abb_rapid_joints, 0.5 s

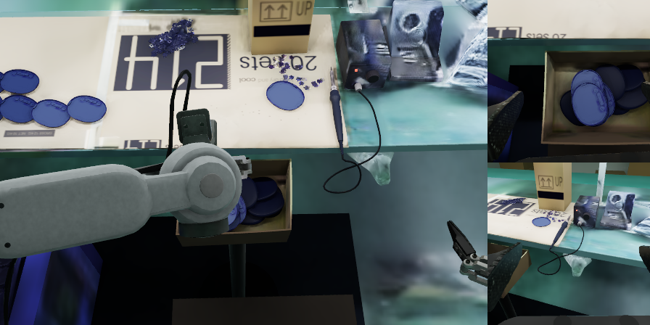R joints -99 63 74 134 41 -31 -26, 422 -327 199, 94 26 -23, 27 -96 0, 100. L joints -33 -59 74 -105 -144 3 -73, 569 66 87, 54 5 -84, 8 -100 0, 98. Camera 110 10 845, 53 -1 -85, -2 -100 0
T_ROB_R: MoveAbsJ [-99.3,63.0,73.6,134.1,41.2,-30.9,-26.1], vmax, fine, tool0;
T_ROB_R: g_MoveTo 100.4;
T_ROB_L: MoveAbsJ [-33.4,-59.1,73.5,-104.5,-143.9,3.3,-72.6], vmax, fine, tool0;
T_ROB_L: g_MoveTo 98.5;

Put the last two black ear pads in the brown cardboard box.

Stop;
